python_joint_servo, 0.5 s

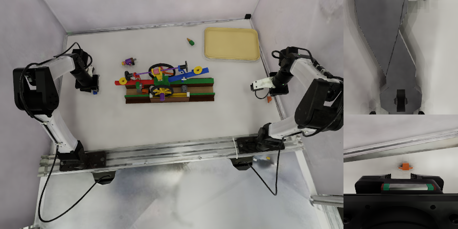R joints -17 84 52 -53 8 -99, 233 -497 75, 3 -16 -99, -99 13 -5, 35. L joints -4 117 76 -49 1 -4, 362 373 16, 0 -1 -100, 0 -100 1, 35. Camera -145 5 885, 36 -2 -93, -9 -100 -2
right.servo_j([-0.295, 1.470, 0.904, -0.925, 0.146, -1.736])
right.gripper.move(0.035)
left.servo_j([-0.078, 2.036, 1.323, -0.860, 0.013, -0.072])
left.gripper.move(0.035)

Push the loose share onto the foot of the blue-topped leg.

right.servo_j([-0.307, 1.465, 0.873, -0.932, 0.187, -1.748])
right.gripper.move(0.036)
left.servo_j([-0.078, 2.036, 1.323, -0.860, 0.012, -0.072])
left.gripper.move(0.034)
